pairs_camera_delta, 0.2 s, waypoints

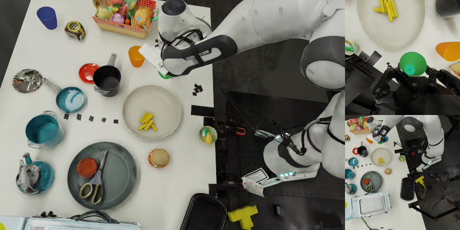R -15 -192 989, -6 33 94, -68 -71 20, 75. Camera 963, 15 -37 -92

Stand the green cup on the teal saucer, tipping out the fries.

position x=+15 y=-14 z=+2 rotation rx=-10.0 ry=-10.8 rz=+7.7 grip=-41
